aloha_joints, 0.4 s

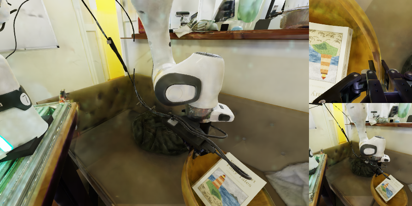R joints -15 45 -2 -121 1 168 -33, 521 -161 221, 2 -3 -100, -30 95 -3, 14. Camera 285 -410 609, 29 83 -48, 94 -34 -2
[-0.255, 0.791, -0.029, -2.109, 0.020, 2.931, -0.580, 0.15]

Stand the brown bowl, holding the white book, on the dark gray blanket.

[-0.227, 0.734, -0.053, -2.156, 0.006, 2.921, -0.558, 0.00]
